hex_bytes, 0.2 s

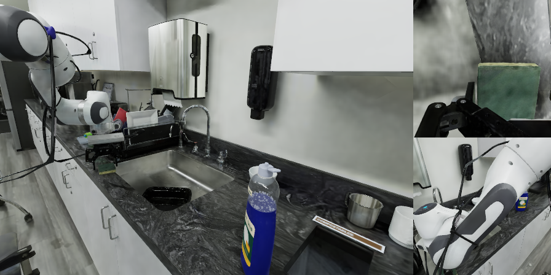R -452 417 873, 1 100 -1, -86 0 -51, 87. Camera 437, 1 28 96, 100 -3 0

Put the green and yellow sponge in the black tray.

8027FC7FA80080080000F
